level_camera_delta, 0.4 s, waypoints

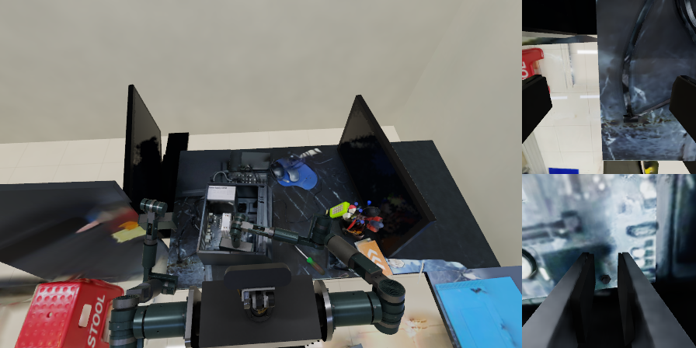R -116 1360 439, -4 100 -1, 98 4 -19, 15. L -455 1257 529, 1 100 3, 100 -1 7, 80. Camera 1393, 0 83 56, 100 0 0

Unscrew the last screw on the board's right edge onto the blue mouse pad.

R501500499499509500485 L500500500
